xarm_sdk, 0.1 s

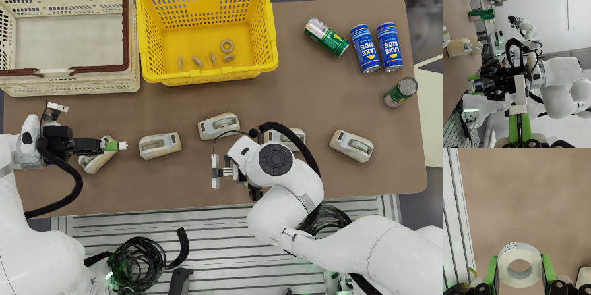R 252 -80 74, 1 10 -100, 100 -1 1, 44. L 335 261 213, 0 -100 0, 0 0 100, 3. Camera 112 1 1420, 17 0 -99, -6 -100 -1
right.set_servo_cartesian([251.9, -79.6, 74.1, 179.6, -5.5, 89.6])
right.set_gripper_position(426)
left.set_servo_cartesian([335.0, 260.9, 212.6, 89.9, 0.0, -0.1])
left.set_gripper_position(28)

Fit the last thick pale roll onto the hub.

right.set_servo_cartesian([262.5, -53.2, 131.6, 180.0, -18.3, 90.0])
right.set_gripper_position(31)
left.set_servo_cartesian([335.0, 260.9, 212.5, 89.8, 0.1, -0.1])
left.set_gripper_position(0)
